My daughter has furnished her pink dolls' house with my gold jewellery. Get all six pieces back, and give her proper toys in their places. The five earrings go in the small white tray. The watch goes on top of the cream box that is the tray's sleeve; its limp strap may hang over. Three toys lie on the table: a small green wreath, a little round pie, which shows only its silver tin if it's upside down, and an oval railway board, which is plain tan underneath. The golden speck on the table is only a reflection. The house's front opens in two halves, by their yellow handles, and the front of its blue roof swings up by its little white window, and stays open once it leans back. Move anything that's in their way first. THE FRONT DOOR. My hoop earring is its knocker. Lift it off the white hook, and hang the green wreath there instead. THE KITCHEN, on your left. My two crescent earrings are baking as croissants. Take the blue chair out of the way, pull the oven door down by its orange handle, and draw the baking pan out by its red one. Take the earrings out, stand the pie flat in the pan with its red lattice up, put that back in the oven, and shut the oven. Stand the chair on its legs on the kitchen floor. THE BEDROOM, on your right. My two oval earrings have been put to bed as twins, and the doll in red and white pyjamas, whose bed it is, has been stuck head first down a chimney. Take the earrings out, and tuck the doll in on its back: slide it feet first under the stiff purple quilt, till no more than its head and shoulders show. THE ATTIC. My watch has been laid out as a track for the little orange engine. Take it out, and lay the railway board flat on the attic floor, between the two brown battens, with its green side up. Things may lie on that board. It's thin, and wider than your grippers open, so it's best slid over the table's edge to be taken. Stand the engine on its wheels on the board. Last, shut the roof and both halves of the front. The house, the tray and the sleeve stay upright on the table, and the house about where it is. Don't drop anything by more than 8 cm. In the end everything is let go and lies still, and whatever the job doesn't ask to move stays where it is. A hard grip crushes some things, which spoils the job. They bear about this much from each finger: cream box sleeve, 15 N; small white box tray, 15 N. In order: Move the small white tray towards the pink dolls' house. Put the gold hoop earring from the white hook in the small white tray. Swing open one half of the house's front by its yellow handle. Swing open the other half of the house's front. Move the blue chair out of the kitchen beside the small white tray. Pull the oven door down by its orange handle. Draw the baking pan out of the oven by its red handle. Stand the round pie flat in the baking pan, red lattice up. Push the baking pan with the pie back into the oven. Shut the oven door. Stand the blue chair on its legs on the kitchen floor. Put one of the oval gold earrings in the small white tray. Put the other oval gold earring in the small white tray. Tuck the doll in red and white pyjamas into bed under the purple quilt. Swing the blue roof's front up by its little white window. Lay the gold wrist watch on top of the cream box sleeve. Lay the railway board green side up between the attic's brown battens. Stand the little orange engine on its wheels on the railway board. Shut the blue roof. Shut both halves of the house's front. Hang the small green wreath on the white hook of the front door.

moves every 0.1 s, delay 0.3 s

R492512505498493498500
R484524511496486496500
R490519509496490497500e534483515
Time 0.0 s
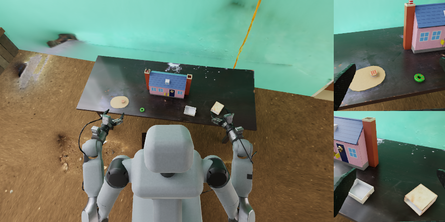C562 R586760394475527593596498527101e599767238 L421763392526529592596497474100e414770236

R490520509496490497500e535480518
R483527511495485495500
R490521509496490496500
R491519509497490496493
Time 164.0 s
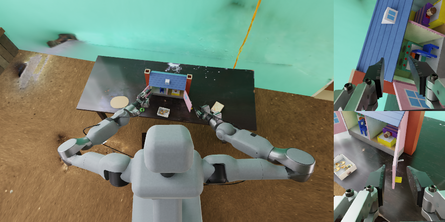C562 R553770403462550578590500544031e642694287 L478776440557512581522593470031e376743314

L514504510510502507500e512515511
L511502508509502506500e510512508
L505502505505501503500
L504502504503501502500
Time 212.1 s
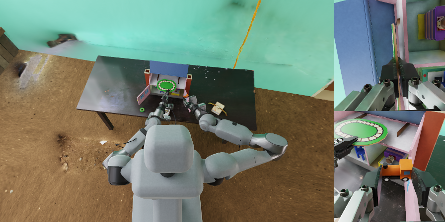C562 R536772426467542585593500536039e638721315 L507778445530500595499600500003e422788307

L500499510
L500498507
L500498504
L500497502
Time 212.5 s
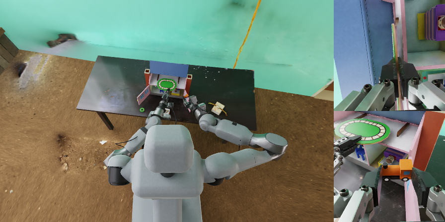C562 R535772426467542585593500536039e638721315 L507779448530500595499600500003e423788308

L500497502
L500496502
L500496502
L500498501
hold
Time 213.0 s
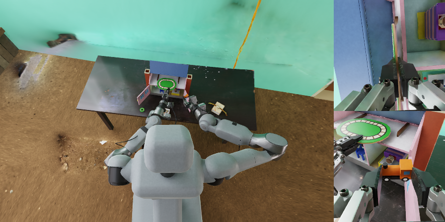C562 R535772426467542585593500536039e638721315 L507779449530500595499600500003e423787309

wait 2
L501502502
L502504504500501499498
L503504505
L501505506499500499498
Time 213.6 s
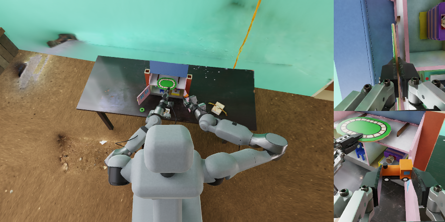C562 R535772426467542585593500536039e638721315 L507778449530500595499600501003e424788309

L501504504
L500504501
L500503500500500500514
L500502500500500500514
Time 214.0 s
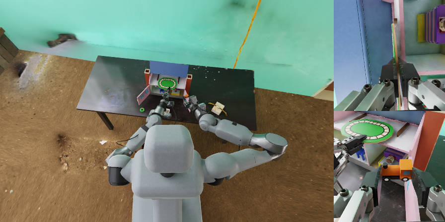C562 R535772426467542585593500536039e638721315 L508780451531500595501600500003e425788310

L500502499500500500511
hold
L500502499
L500502499
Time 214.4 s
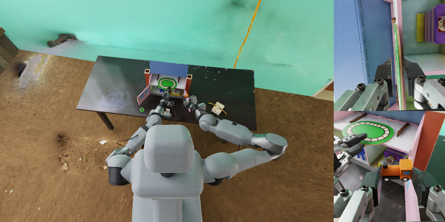C562 R535772426467542585593500536039e638721315 L508780451531500595501600500016e425788310

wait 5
L496500486
L492500472
L484501471494502498500
L479499476489504496500
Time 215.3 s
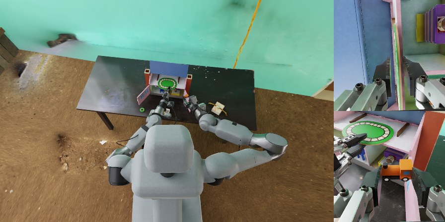C562 R535772426467542585593500536039e638721315 L507781449531499595501600500016e423787308

R489500510500504500490 L477492489490503495500
R477501519500508500490 L482493496490503495500
R467500522500507500490 L483495499490503496500
R480500515500504500490 L487494501495502498500
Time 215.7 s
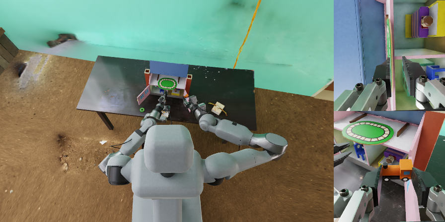C562 R536772427470542586594499533039e635722319 L500782440535511593505599487016e415786302

R482499516500505500490 L487493502495502498500
R478501521500509500490 L486497500491503496500
R467499522500508501490e459525538 L481492502491502496500
R480501515500505500490e474518521 L487493503495501498500
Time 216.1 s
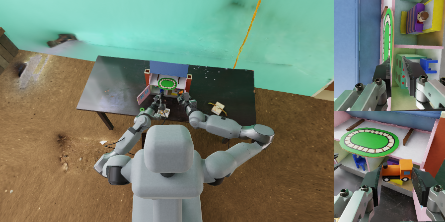C562 R527772435479543588597499524039e626729334 L496783439540521589509596473016e410783302

R483503515500506500490 L488494502495502498500
R479504521500508500490 L486497500491503496500
R469502523499508501490 L480494502490502496500
R483502516499506500490 L486494503494501498500
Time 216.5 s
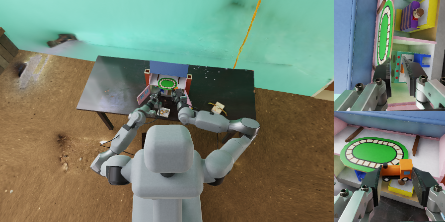C562 R518772443488542590599499514039e613735346 L491782439544529585512592462016e406781303

R484501518500505500490 L485495503494502498494
R483504524500507500490e462514515 L484498500490504496494
R478504524500507500490e459515514 L478495503490502496500
R491513522500505500490 L476494503488503495500
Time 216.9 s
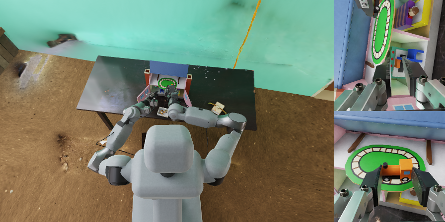C562 R507772452497542591600500504039e598740356 L485782438550539577515584447013e402777306

R501519522 L475495502486504494500
R505516514 L469494505485503495500
R502510504 L470495503484504494500
R498504499 L470494504485504494490
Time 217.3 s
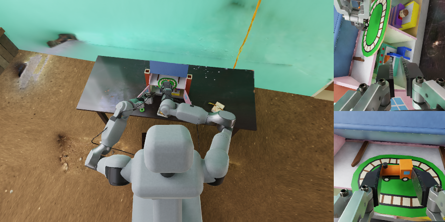C562 R504776461501541591600500499039e589743359 L477781438558550564517570430010e399773311

R498504498 L469495504484504494490
R498503498499499500514 L471496503484504493500
R498503498499499499514 L470495504484503493500
R500502498500500499511 L470496503484504494500
